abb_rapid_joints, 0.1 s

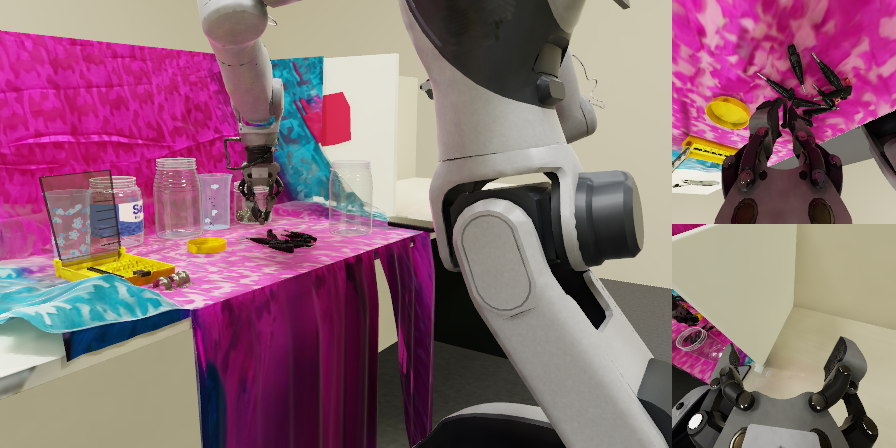R joints -96 -69 149 -117 -13 -47 73, 351 -452 340, 89 37 -28, 37 -93 -3, 121. L joints 10 -62 13 -80 10 6 -65, 408 133 61, -1 0 -100, -76 -65 1, 6. Camera -429 1017 274, 58 -79 -19, -81 -59 0
T_ROB_R: MoveAbsJ [-96.2,-69.4,149.2,-117.3,-12.7,-47.1,73.0], vmax, fine, tool0;
T_ROB_R: g_MoveTo 120.6;
T_ROB_L: MoveAbsJ [9.9,-62.4,12.8,-80.4,10.1,5.9,-64.6], vmax, fine, tool0;
T_ROB_L: g_MoveTo 5.9;

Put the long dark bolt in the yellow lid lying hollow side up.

T_ROB_L: MoveAbsJ [8.4,-60.2,14.7,-77.5,13.3,-6.5,-62.4], vmax, fine, tool0;
T_ROB_L: g_MoveTo 0.0;
